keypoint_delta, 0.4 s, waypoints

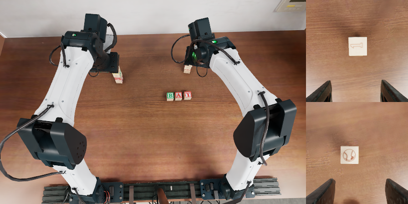R 171 630 425, 8 87 48, 99 0 -17, 54. L -173 601 370, 1 95 31, 100 0 -5, 54. Camera 789, -1 93 35, 100 1 0

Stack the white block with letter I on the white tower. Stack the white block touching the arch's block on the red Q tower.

done
